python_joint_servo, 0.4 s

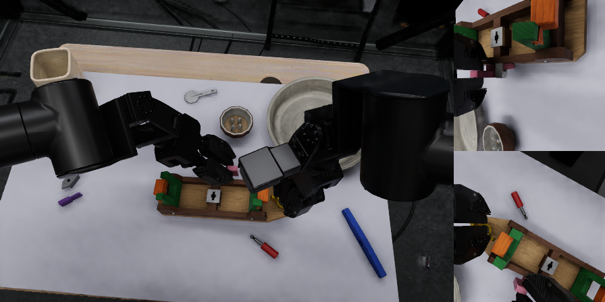R joints -110 -38 114 -122 -40 43 53, 353 -73 110, -15 14 -98, 88 47 -6, 3. L joints -91 51 -104 -110 -126 -29 33, 419 39 88, -2 -63 -78, 100 -3 0, 11. Camera 155 21 759, 41 3 -91, 7 -100 0
right.servo_j([-1.927, -0.662, 1.996, -2.125, -0.695, 0.754, 0.928])
right.gripper.move(0.003)
left.servo_j([-1.584, 0.882, -1.820, -1.914, -2.203, -0.506, 0.583])
left.gripper.move(0.011)

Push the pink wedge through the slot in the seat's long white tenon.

right.servo_j([-1.918, -0.661, 2.004, -2.123, -0.692, 0.755, 0.921])
right.gripper.move(0.004)
left.servo_j([-1.586, 0.896, -1.824, -1.916, -2.211, -0.498, 0.590])
left.gripper.move(0.000)
